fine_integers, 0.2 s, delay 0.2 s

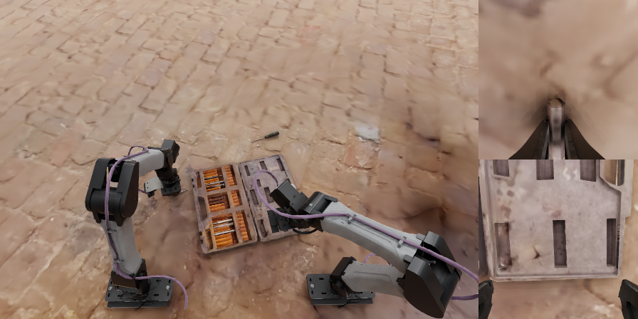R 194 -158 117, 32 6 -94, 21 -98 1, 90. L 345 253 13, -1 -1 -100, 97 24 -2, 10. Camera -121 0 933, 56 0 -83, -1 -100 0
19398,-15772,11738,-30570,-3247,-5177,8960,34460,25275,1317,-19279,-24720,219,1044

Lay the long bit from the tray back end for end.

19392,-15779,11728,-30569,-3275,-5187,8960,33617,22689,7230,-23237,-22146,-295,58
